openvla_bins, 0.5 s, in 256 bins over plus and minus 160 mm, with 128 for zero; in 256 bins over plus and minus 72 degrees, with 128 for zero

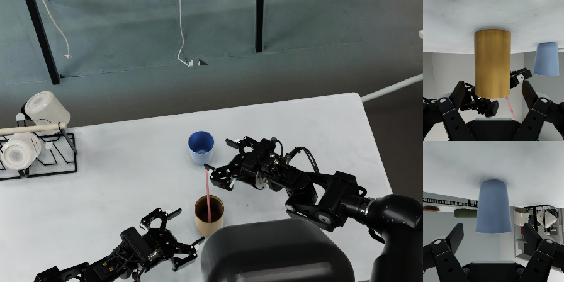R 11 33 1277, -71 -30 64, -62 69 -37, 87. L -46 199 1186, 74 -36 57, -62 -69 36, 87. Camera 1231, 0 -46 -89

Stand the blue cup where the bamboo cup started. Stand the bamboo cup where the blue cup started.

111 120 143 128 128 128 255 145 119 142 128 128 128 255
